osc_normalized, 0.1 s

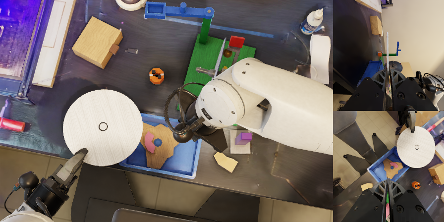R 269 -7 197, -16 27 -95, 67 74 10, 0. L 197 218 116, 90 -42 -9, 7 -6 100, 4. Camera 107 1 1068, 23 4 -97, 18 -98 0

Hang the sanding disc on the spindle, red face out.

[-0.002, -0.001, -0.001, -0.001, -0.001, 0.005, 1.00, 0.027, -0.089, 0.023, 0.016, 0.022, -0.091, 1.00]
